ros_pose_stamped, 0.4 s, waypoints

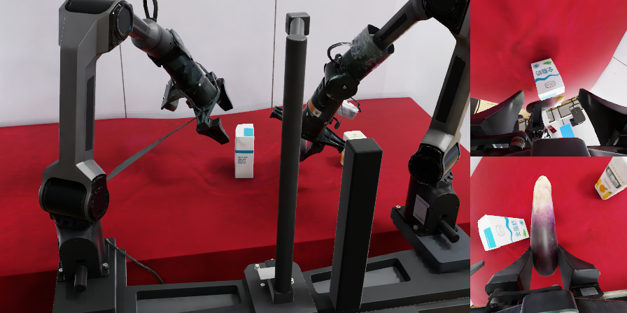R 244 -131 94, 41 22 -88, -40 -83 -39, 38. L 326 8 133, 11 -55 -83, 92 -25 29, 99. Camera -820 213 711, 85 -17 -50, -19 -98 0
right_pose: {position: {x: 0.2438, y: -0.1312, z: 0.0935}, orientation: {x: -0.939, y: 0.244, z: -0.179, w: 0.162}}
right_gripper: {position: 0.0384}
left_pose: {position: {x: 0.3258, y: 0.0085, z: 0.1328}, orientation: {x: 0.783, y: 0.550, z: -0.119, w: 0.266}}
left_gripper: {position: 0.0991}

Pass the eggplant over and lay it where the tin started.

right_pose: {position: {x: 0.2666, y: -0.0809, z: 0.1485}, orientation: {x: -0.880, y: 0.162, z: -0.215, w: 0.392}}
right_gripper: {position: 0.0275}
left_pose: {position: {x: 0.3290, y: 0.0253, z: 0.1870}, orientation: {x: 0.818, y: 0.446, z: 0.093, w: 0.351}}
left_gripper: {position: 0.0993}
